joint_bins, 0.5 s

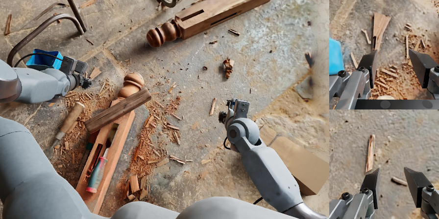R joints -42 72 -20 76 63 -36 39, 521 -50 90, 49 11 -86, 14 -99 -5, 34. L joints -15 -32 119 -65 -113 -3 4, 484 546 111, 47 3 -88, -6 -100 -7, 42. Camera 89 81 1199, 32 10 -94, 30 -95 0

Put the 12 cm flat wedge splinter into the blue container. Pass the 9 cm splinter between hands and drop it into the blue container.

148 144 100 93 141 151 126 85 168 116 110 162 100 106 135 104
